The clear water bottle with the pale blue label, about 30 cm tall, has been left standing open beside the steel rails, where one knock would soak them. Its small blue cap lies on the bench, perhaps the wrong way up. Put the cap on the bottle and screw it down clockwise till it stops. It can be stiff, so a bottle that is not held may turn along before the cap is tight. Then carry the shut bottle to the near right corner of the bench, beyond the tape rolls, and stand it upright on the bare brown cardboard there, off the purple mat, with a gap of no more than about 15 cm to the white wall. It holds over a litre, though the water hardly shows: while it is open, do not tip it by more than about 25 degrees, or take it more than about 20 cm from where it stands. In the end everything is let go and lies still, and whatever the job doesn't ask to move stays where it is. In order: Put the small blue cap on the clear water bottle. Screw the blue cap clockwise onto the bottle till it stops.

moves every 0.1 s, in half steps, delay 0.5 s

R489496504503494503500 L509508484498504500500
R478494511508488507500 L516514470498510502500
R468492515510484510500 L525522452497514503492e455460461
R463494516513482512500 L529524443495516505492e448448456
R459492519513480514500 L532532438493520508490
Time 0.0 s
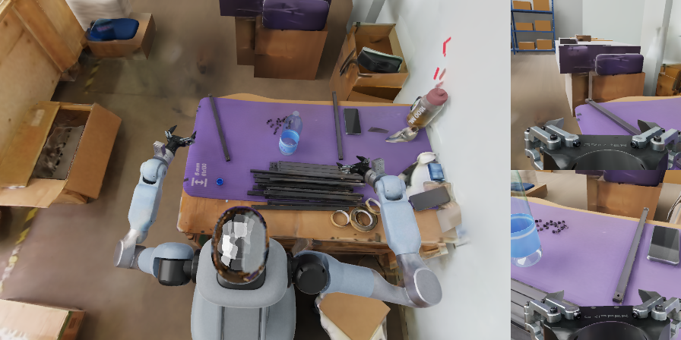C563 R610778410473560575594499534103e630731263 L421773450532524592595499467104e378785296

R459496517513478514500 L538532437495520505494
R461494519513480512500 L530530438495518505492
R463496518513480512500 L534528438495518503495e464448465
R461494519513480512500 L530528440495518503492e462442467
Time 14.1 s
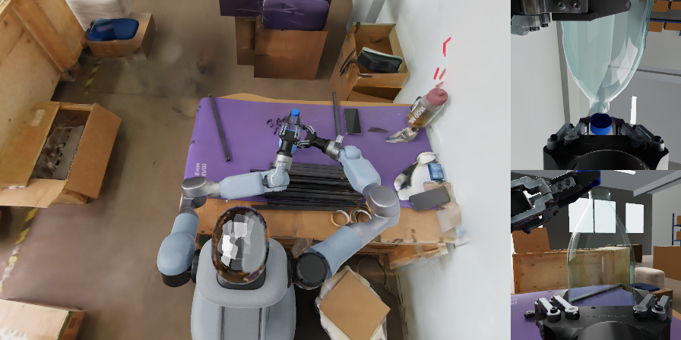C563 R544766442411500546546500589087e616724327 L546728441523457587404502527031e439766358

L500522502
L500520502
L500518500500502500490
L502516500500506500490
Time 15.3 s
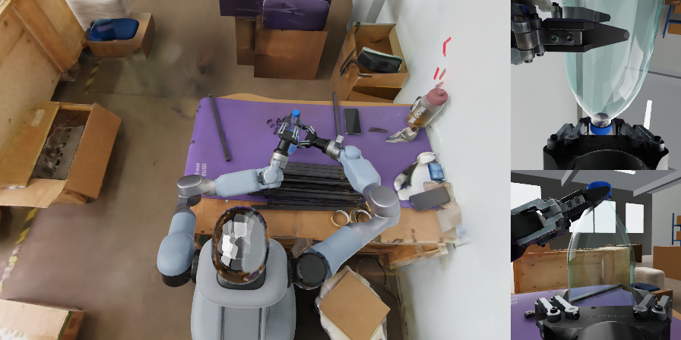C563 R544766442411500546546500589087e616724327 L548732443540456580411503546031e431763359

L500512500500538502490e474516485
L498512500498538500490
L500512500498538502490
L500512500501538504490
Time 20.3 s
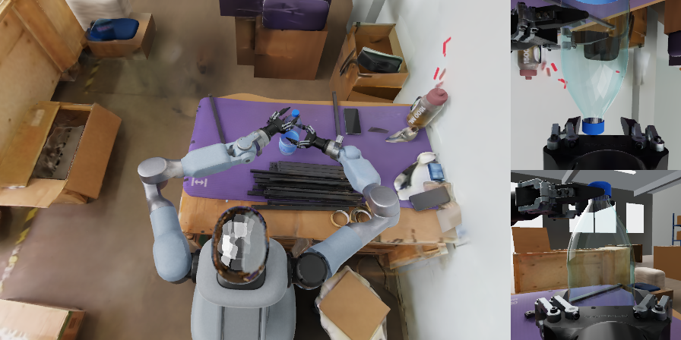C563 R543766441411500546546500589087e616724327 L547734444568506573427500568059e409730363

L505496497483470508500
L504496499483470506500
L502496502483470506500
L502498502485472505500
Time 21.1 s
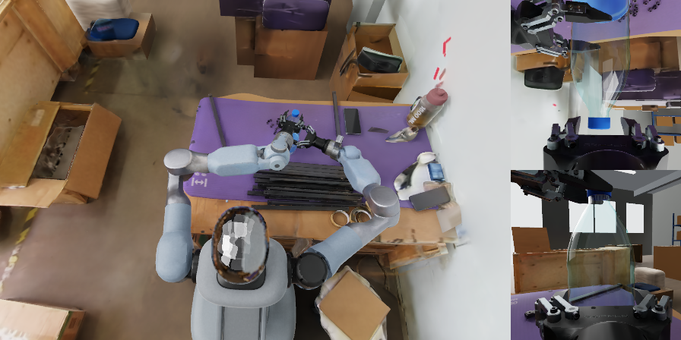C563 R543766441411500546546500589087e616724327 L546734443527531591404500529059e436722369

L500506498498500500469
L500506498498500500470
L500506498498500500470
L500512500
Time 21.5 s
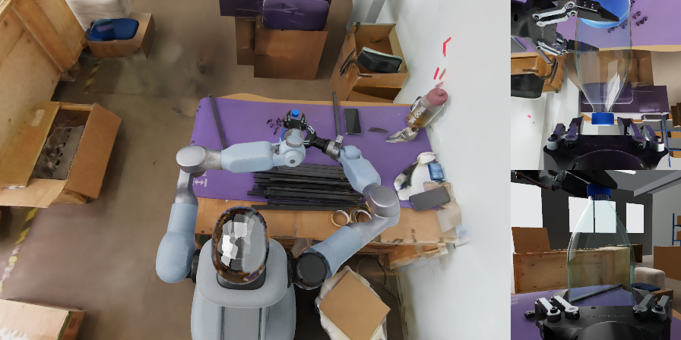C563 R543766441411500546546500589087e616724327 L547732443517536592402500518031e445716368

L500516500
L500516498e495476497
L502518498498512500490e471470498
L502520498498522502490
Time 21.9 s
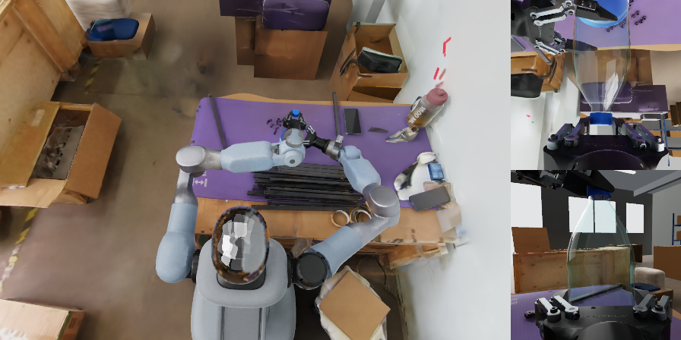C563 R543766441411500546546500589087e616724327 L547733443517537592402500518031e445715368

L499520496497532503490
L499520496497538503490
L499520496497540503490
L499520496498540502490
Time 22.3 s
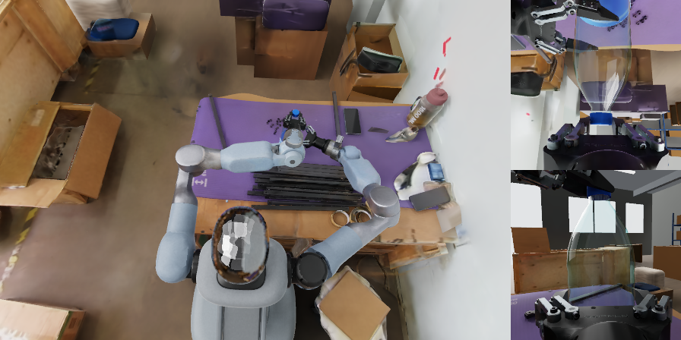C563 R544766442411500546546500589087e616724327 L547733444520536591402501521031e441714368

L499520496498538502490
L497520497497538503490
L497520497497540503490
L497520497497540503490
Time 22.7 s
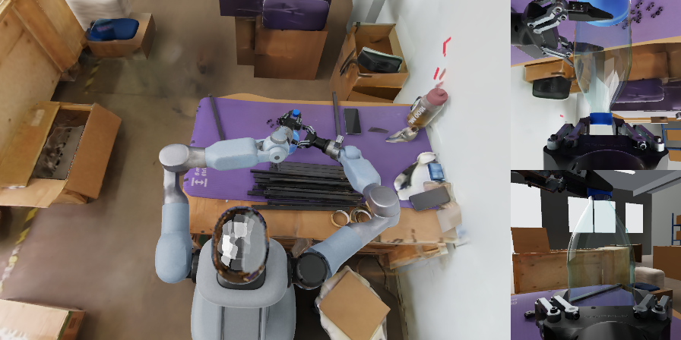C563 R544766442411500546546500589087e616724327 L548733443543536583411501545031e428713367

L496520499497538503490
L496518499497538503490
L496518499497538503490
L496520501499538504490
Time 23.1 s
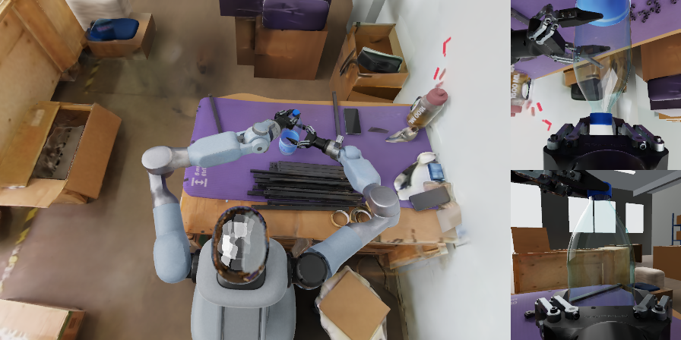C563 R544766441411501546546500589087e616724327 L549733443565535567428500570031e415713365

L496520501499538504490
L498518500497538503490
L498516500497538503490
L498516502498538502490
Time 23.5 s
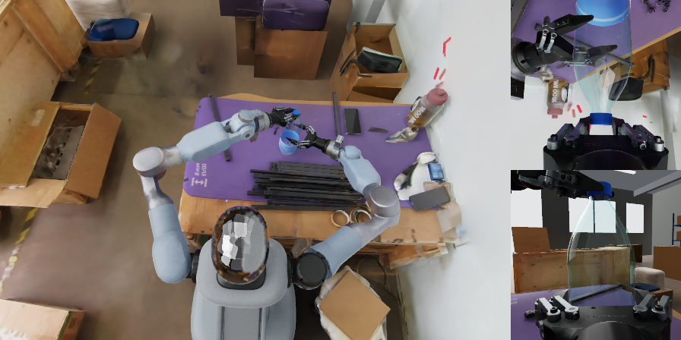C563 R544766441411501546546500589087e616724327 L550733442582535545452500587031e410712363

L498514502498538502490
L497512503498538502490
L497510503498534502490
L497510505498530502490
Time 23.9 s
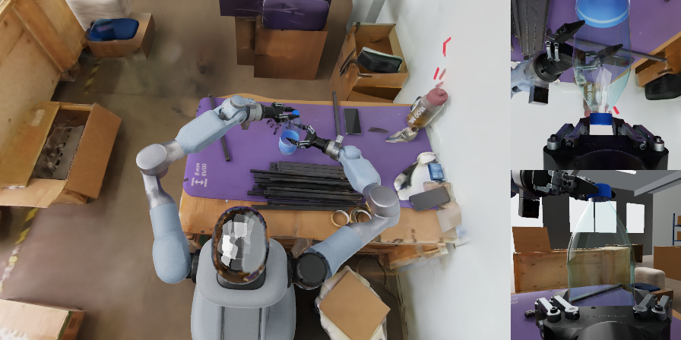C563 R543766441411501546546500589087e616724327 L550734440592536516483500598031e418711365

L499508506498516502490
L500508508
L497508505
L497508503
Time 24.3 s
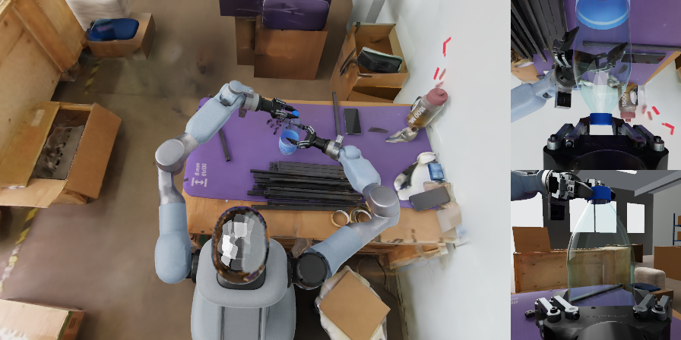C563 R543766441411501546546500589087e616724327 L550734439593536493507500600031e431711367

L498508502
L498508502
L498508502
L498508502
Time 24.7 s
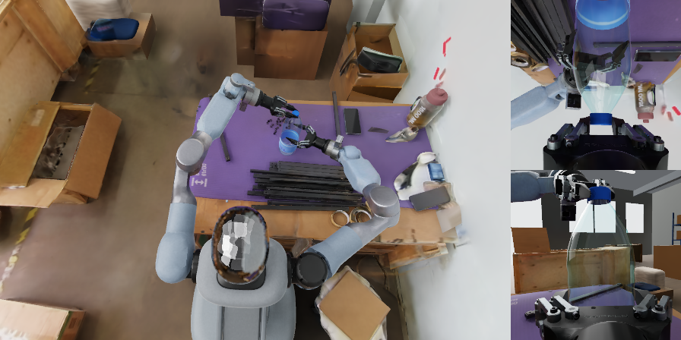C563 R543766442411501546546500589087e616724327 L550734440592537486515500599031e443712368

L498508500
L498508500
L498508500
L498506502
L498506502
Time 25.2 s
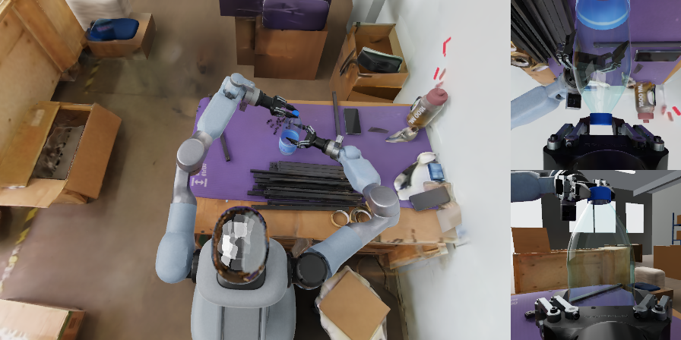C563 R543766442411501546546500589087e616724327 L550734440592537486515500599031e444712368

L498504502500500500530
L498500502500500500530
L500500502500500500526
L505486497502500498509
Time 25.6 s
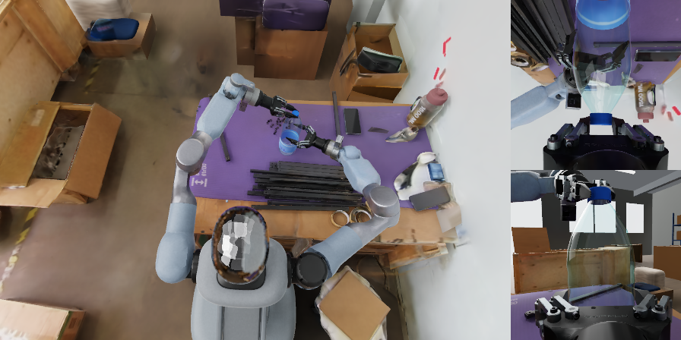C563 R543766441411501546546500589087e616724327 L550734439592537486515500599031e443713368

L505486497502488498500
L503486497500476498500
L503484483500472498500
L510486479502470498500
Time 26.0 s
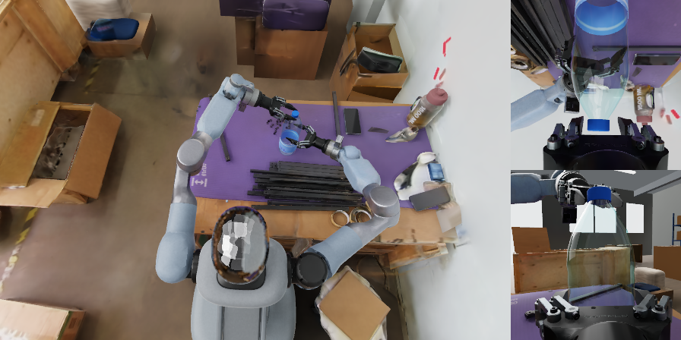C563 R543766441411500546546500589087e616724327 L549736441592538487514501599058e441713368

L510486478502468498500
L510486478500466498500
L510486478500466498500
L510486479500466498500
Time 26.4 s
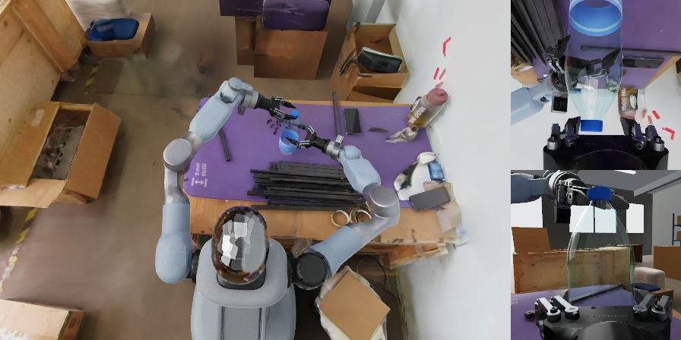C563 R543766441411500546546500589087e616724327 L549736444592538507493500600060e426711366

L510488479500466498500
L510488479500466498500
L510488481500466498500
L511488483500468498500
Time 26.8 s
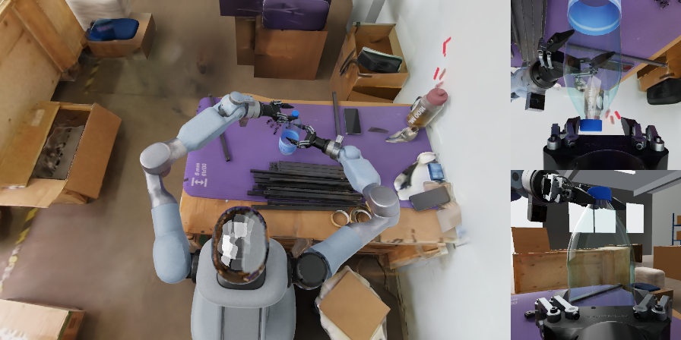C563 R543766442411500546546500589087e616724327 L548736444588538530468500595060e414712364

L513488483502468498500
L513488485502466498500
L513490485500464498500
L513488485500464498500
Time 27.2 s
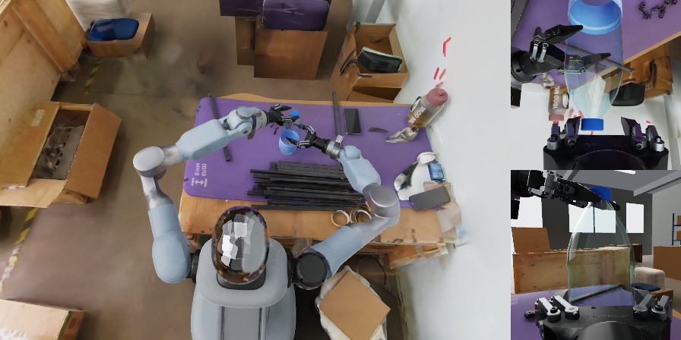C563 R543766442411500546546500589087e616724327 L547736445575538554442500581060e411713363

L512488487500466498500
L510490490500464498500
L509490492499464496500
L511492494499466496500
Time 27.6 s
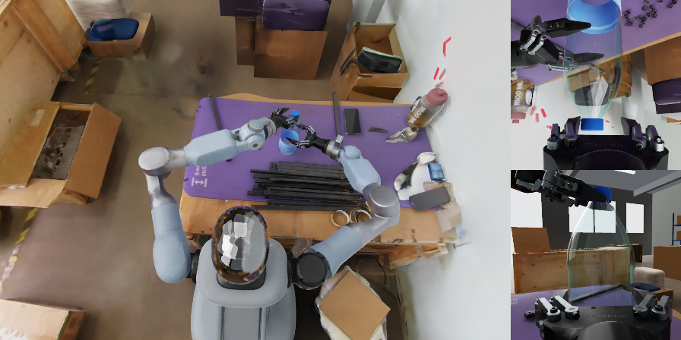C563 R543766441411501546546500589087e616724327 L546736445554538575419499559060e419714365

L505492497500466498500
L505492497500468498500e575468496
L506492499500484498460e542470495
L502486502502496500460
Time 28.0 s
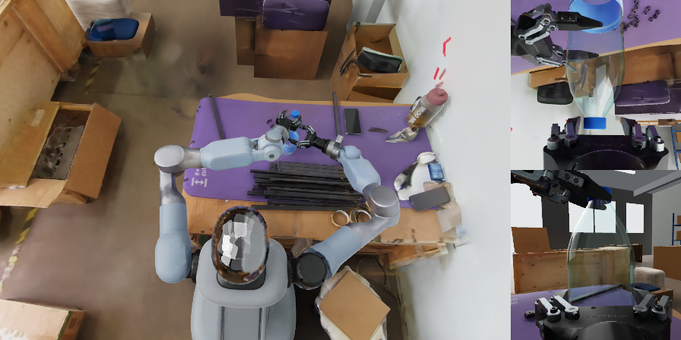C563 R543766441411501546546500589087e616724327 L546736444532537587406499534060e433713368

L498492502500500498460
L502492500500500498469
L502492500500500498470
L502492500500500500470
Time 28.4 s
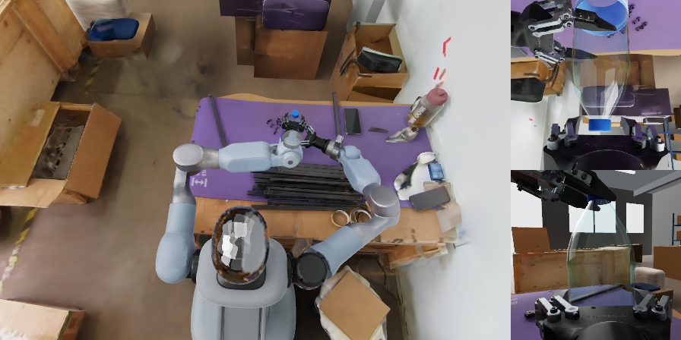C563 R543766441411501546546500589087e616724327 L547736443517537591402500518050e443712368

L502496500500504500490
L502502500500506500490
L502502500500520498490
L504502499500532500490e428488497
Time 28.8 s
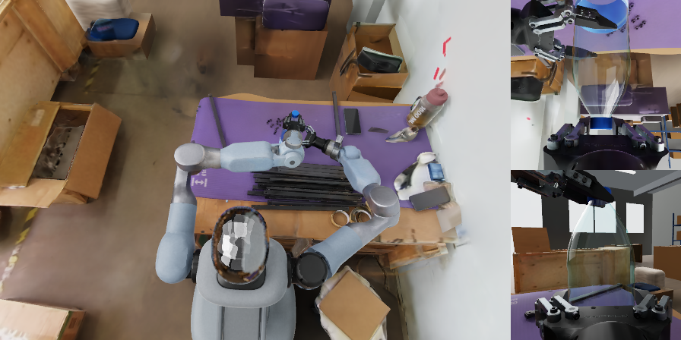C563 R543766441411501546546500589087e616724327 L547735443517537591402500518031e444710368

L500502498500536500490e419488493
L500500498502538502490
L499500496500538500490
L499500496500538500490
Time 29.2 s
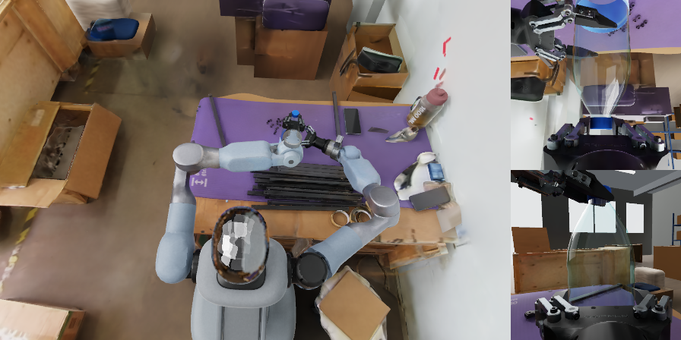C563 R544766442411501546546500589087e616724327 L547735443523538590403500525031e439710367

L500500498500538500490
L500500498500536500490
L500500498500536500490
L500500498500538500490
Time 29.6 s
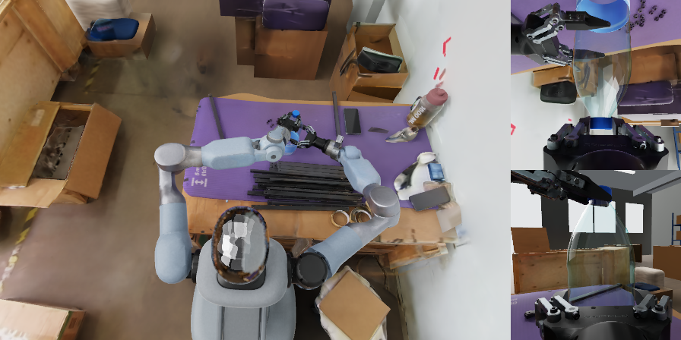C563 R544766442411501546546500589087e616724327 L548736443547538580414501550031e425709366

L498500500500538500490
L498500500500538500490
L498500500498538500490
L498498500498538500490
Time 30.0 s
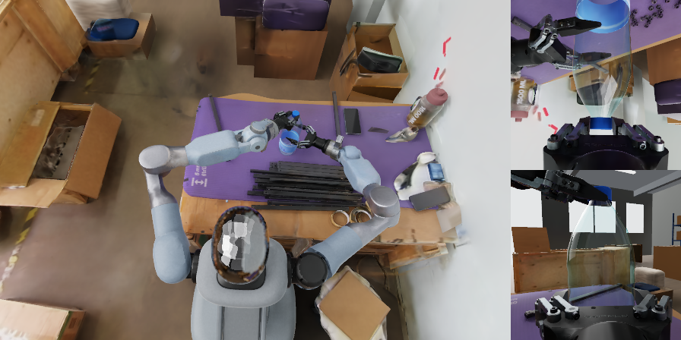C563 R544766441411501546546500589087e616724327 L549736442567537564431500572031e414710364

L498498500500536500490
L500500500500536500490
L500500500498536500490
L500498502498536500490
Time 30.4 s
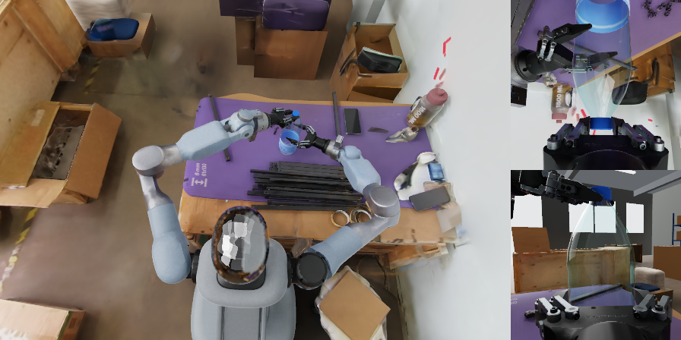C563 R543766441411501546546500589087e616724327 L549736441584537539458500591031e411710363

L500498502500538500490
L500498502500538498490
L500498502498532498490
L502498502498528500490
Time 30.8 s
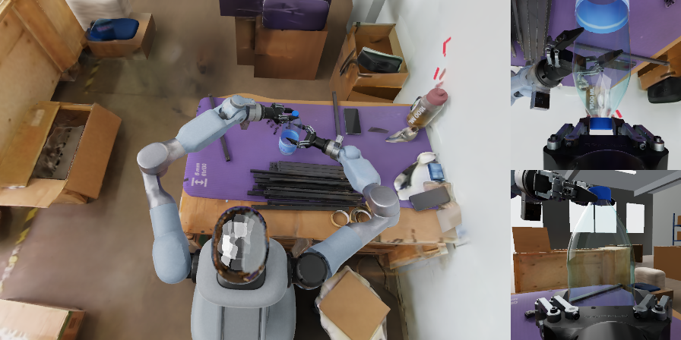C563 R543766441411501546546500589087e616724327 L549736440591537518481500598031e417709364

L503498503500516500490
L503498505
hold
hold
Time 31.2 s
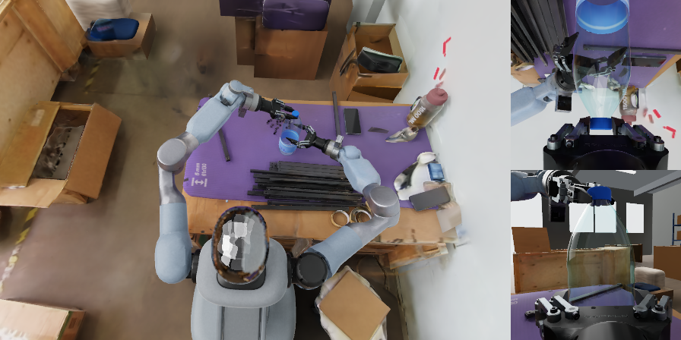C563 R543766441411501546546500589087e616724327 L549736440592538491510500599031e434710367

hold
L502498500500500498537
L502498500500500498537
L500500498500500500532
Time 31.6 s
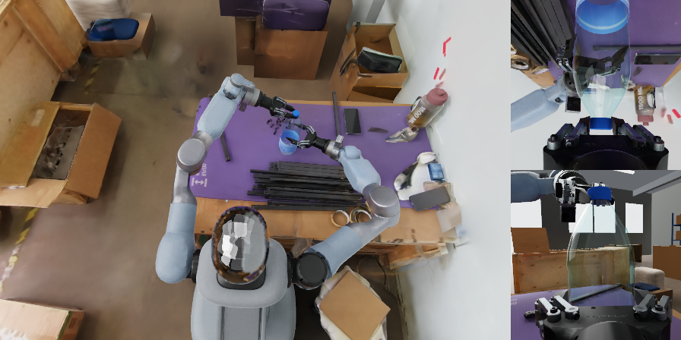C563 R544766442411500546546500589087e616724327 L550736440592538486515500599031e444712368

L500502498500500500514
hold
hold
hold
hold
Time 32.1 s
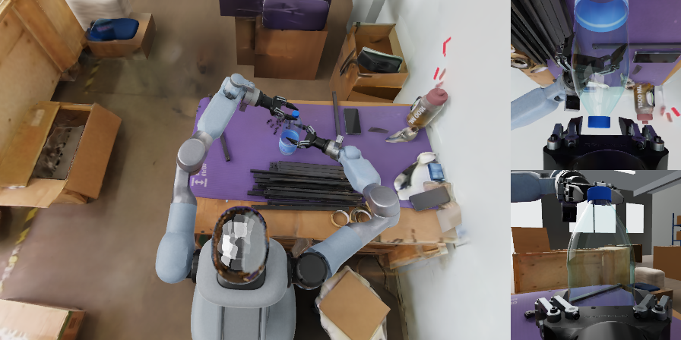C563 R544766441411500546546500589087e616724327 L550735440592537487514500599064e444712368

L484494501
L468488505
L450478506
L443474502
R500492500 L442476496
R500486500 L445478489
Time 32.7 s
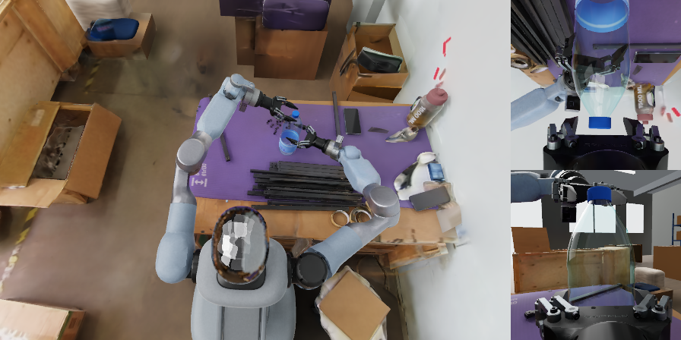C563 R544766441411501546546500589087e616724327 L548735440592537486515500599067e441711368

R502472500 L446478485
R506458501 L444476485
R511438504 L452478486
R516424507505502505490 L463484487
